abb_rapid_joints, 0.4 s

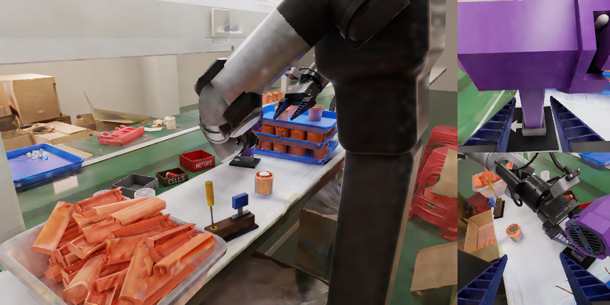R joints -46 -97 79 -118 8 -28 -18, 282 -168 193, 22 83 -52, 92 -35 -17, 82. L joints -51 23 -71 -59 -5 -22 40, 415 -153 94, 28 -93 -25, -96 -29 0, 55. Camera -192 761 439, 57 -75 -34, -80 -60 -1
T_ROB_R: MoveAbsJ [-46.1,-96.9,78.8,-118.0,8.5,-28.1,-18.0], vmax, fine, tool0;
T_ROB_R: g_MoveTo 81.6;
T_ROB_L: MoveAbsJ [-51.0,22.5,-71.3,-58.9,-4.9,-21.7,39.9], vmax, fine, tool0;
T_ROB_L: g_MoveTo 54.8;

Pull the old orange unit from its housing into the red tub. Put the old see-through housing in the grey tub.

T_ROB_R: MoveAbsJ [-56.4,-95.1,91.9,-133.6,3.5,-0.9,8.8], vmax, fine, tool0;
T_ROB_R: g_MoveTo 80.5;
T_ROB_L: MoveAbsJ [-47.6,30.1,-71.0,-67.8,-5.0,-20.7,40.3], vmax, fine, tool0;
T_ROB_L: g_MoveTo 56.0;
